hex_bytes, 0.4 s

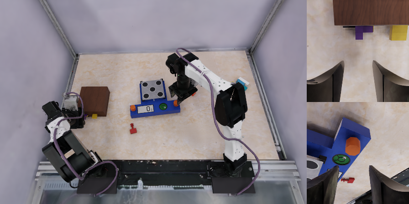R 83 840 489, 6 100 0, 54 -3 -84, 47. L -425 909 401, 1 81 59, 100 0 -1, 46. Camera 967, -4 87 49, 100 4 0

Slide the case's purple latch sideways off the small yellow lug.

7F18077FF7F67F880574D8027FB7FB805806802797
